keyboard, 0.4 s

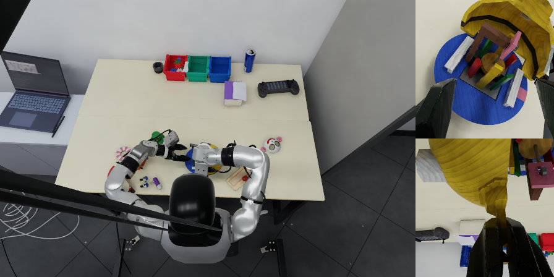R -20 896 423, 12 86 50, -98 3 18, 6. L -110 939 425, 86 50 9, 31 -37 -88, 65. Camera 1058, -2 88 47, 100 2 0

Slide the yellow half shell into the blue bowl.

R> a2 w4 x6
